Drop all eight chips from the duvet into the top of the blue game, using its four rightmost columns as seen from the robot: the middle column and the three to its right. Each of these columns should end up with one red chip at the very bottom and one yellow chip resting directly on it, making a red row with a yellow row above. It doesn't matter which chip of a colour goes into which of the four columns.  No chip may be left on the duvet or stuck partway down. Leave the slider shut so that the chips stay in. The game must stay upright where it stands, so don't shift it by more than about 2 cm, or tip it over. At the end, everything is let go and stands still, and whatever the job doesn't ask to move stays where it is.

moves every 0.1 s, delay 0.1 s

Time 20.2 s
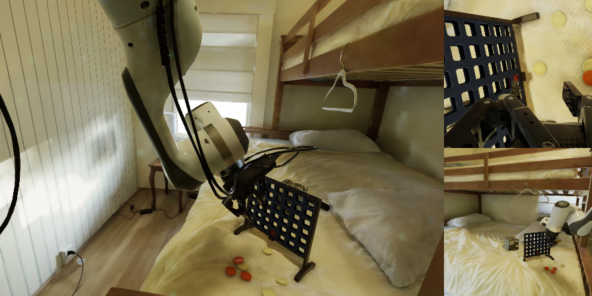C516 R530592388550586513425550457052e453464304

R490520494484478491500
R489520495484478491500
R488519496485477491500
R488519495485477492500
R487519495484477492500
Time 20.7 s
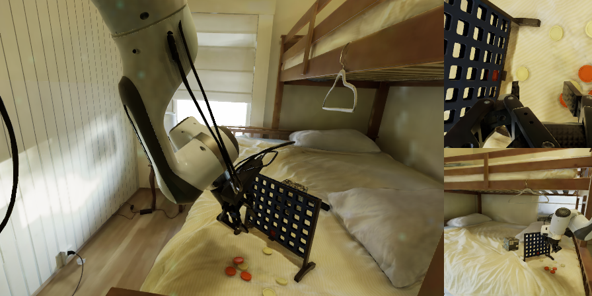C516 R526598385555583510444546431052e453465306

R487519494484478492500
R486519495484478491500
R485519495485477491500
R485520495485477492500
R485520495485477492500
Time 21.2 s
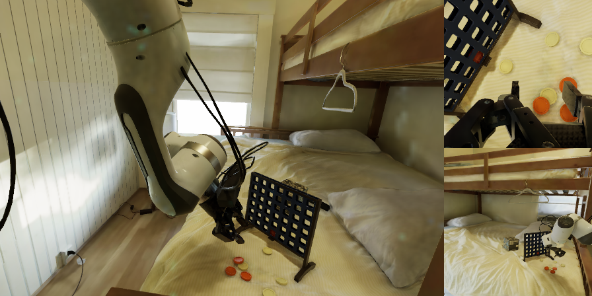C516 R520605381561579510474531409052e452466308

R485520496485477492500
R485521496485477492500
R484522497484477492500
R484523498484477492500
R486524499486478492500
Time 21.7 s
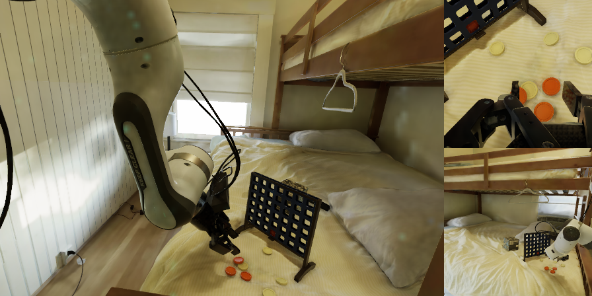C516 R515611377566574511503512401052e452467311

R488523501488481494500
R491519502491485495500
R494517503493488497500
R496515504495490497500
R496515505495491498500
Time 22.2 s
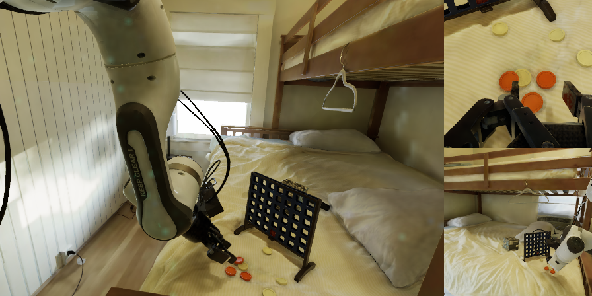C516 R512617376569571514523497403052e453469316

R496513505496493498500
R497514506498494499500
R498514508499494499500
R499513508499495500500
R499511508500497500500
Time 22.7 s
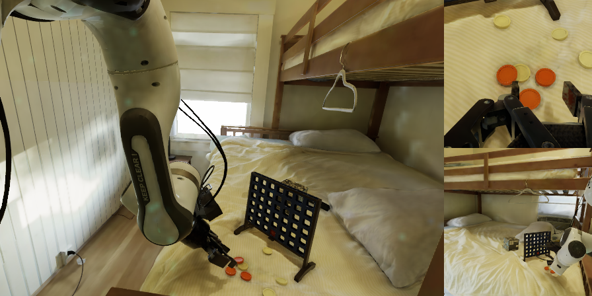C516 R512620375570570514529491405052e454471318

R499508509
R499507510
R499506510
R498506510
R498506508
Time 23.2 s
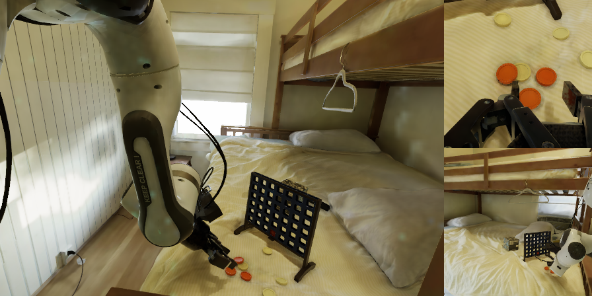C516 R512621375570570515530490405052e454471319

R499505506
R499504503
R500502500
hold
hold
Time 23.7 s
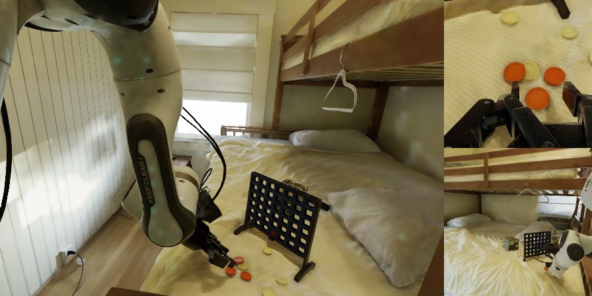C516 R512623377570570516532490406052e455473321

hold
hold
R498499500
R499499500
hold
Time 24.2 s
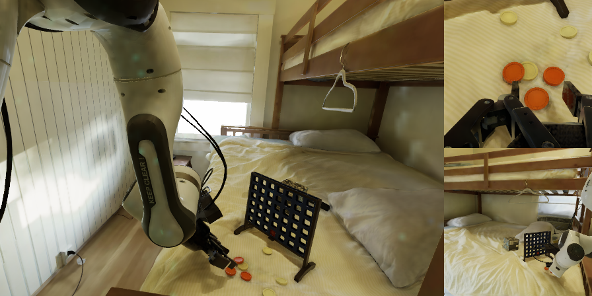C516 R512623377569570516531491405052e455473321

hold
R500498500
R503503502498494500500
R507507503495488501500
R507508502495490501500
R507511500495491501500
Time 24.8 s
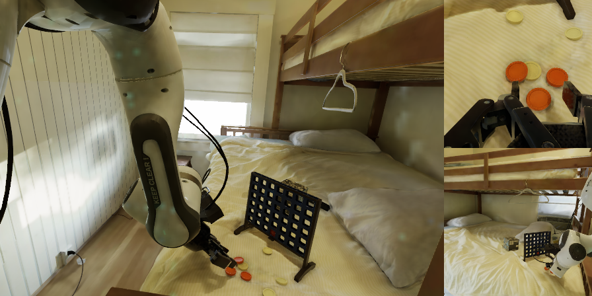C516 R512623378568571520537490408052e455473321

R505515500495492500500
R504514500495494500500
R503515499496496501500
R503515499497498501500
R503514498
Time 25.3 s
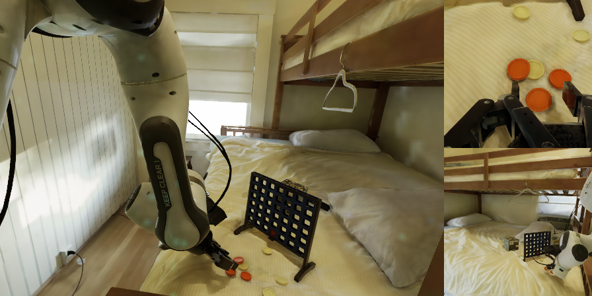C516 R513626378566571523544487411052e456474322

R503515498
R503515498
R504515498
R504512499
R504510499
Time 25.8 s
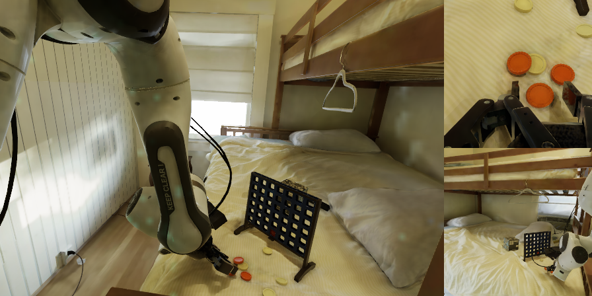C516 R513629377566572522546486412052e457476324

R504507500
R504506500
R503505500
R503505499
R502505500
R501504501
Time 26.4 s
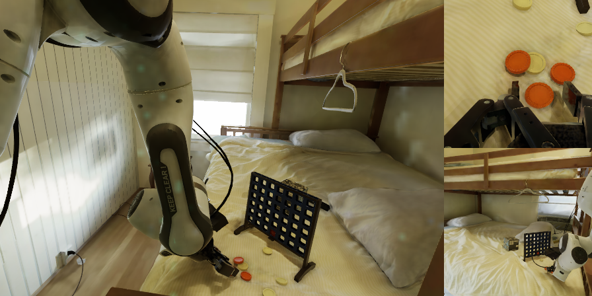C516 R513630377566572522545486412052e458477325

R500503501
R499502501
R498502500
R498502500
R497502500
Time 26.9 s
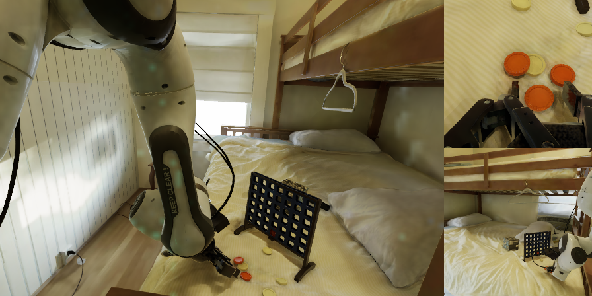C516 R514631377566572522545486412052e459477325

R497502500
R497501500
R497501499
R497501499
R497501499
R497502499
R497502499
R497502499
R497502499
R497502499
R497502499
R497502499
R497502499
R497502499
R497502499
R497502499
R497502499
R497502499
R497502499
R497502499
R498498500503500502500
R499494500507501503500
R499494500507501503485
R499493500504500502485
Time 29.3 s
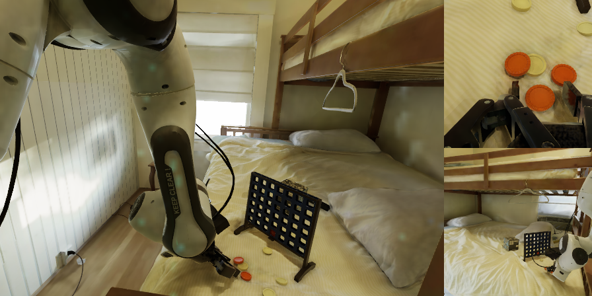C516 R514631377565572524545489411050e459477325

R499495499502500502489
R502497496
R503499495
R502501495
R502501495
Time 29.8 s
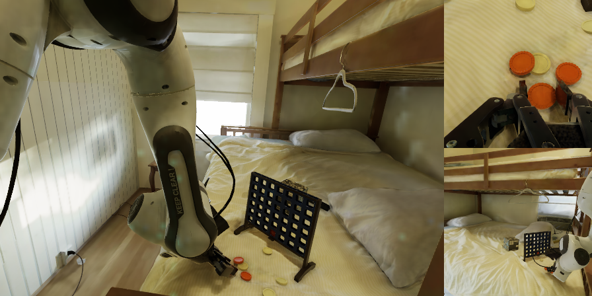C516 R513631378565572526545492411037e460477325

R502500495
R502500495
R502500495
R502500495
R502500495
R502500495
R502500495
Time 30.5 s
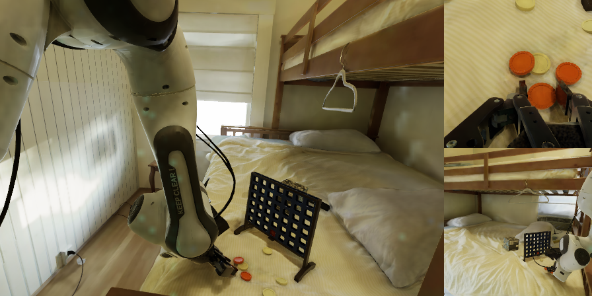C516 R513631378564572527545492411037e460477325

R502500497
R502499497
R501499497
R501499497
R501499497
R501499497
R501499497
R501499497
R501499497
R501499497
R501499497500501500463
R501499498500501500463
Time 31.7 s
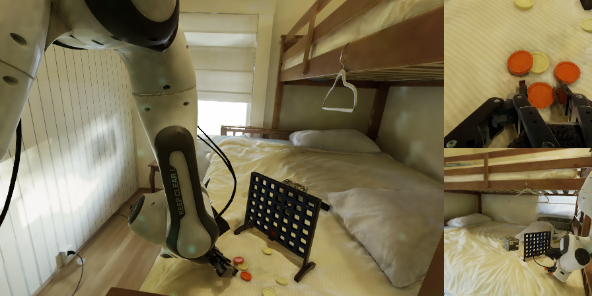C516 R513631378564572527545493411035e460477325

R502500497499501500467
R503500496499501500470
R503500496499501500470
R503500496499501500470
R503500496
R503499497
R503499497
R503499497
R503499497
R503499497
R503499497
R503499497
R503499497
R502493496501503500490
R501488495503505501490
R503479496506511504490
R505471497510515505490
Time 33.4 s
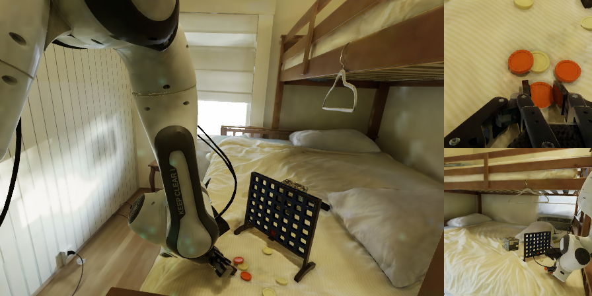C516 R513631377563573526543495410030e460477324

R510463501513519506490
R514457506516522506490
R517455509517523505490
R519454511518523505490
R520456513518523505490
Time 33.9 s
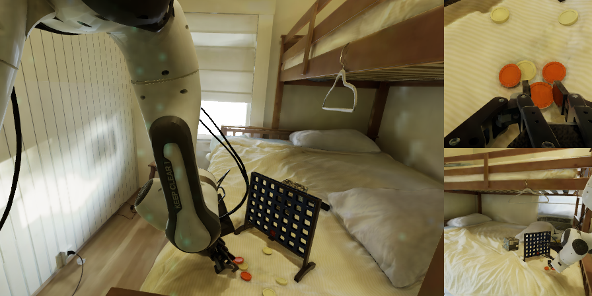C516 R515625376561576522520511403030e460473319

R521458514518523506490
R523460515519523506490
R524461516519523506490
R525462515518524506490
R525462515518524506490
